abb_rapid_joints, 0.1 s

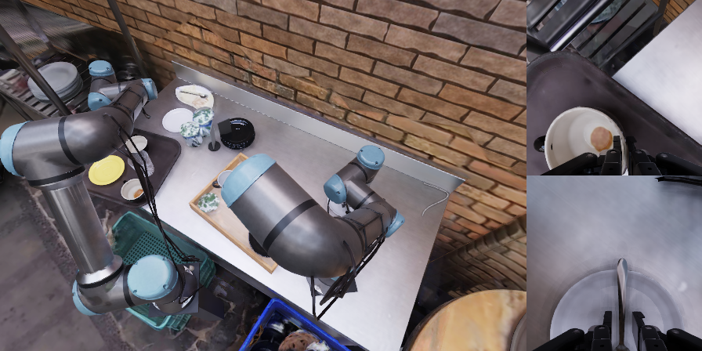R joints 34 -111 154 -133 -90 -57, 242 -382 26, 0 0 -100, -3 100 0, 24. L joints 96 -52 79 -115 -79 174, 681 523 60, -4 19 -98, 21 -96 -20, 8. Camera -188 -47 1000, 51 -3 -86, -9 -100 -2
T_ROB_R: MoveAbsJ [34.2,-110.6,153.8,-133.4,-90.2,-57.5], vmax, fine, tool0;
T_ROB_R: g_MoveTo 24.2;
T_ROB_L: MoveAbsJ [96.3,-51.9,78.8,-115.5,-78.8,174.2], vmax, fine, tool0;
T_ROB_L: g_MoveTo 8.0;

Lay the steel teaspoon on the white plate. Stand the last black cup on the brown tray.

T_ROB_R: g_MoveTo 24.0;
T_ROB_L: MoveAbsJ [96.4,-52.1,79.2,-116.1,-78.8,174.3], vmax, fine, tool0;
T_ROB_L: g_MoveTo 26.3;
